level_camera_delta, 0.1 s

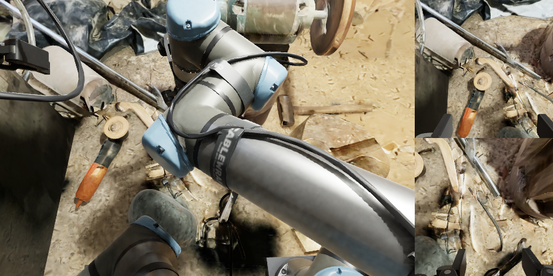R -32 536 363, -4 98 20, 92 -4 40, 62. L -306 321 285, -3 88 48, 100 3 1, 88. Camera 942, 1 90 44, 100 -1 0

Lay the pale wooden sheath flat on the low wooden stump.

R442546533494492498501
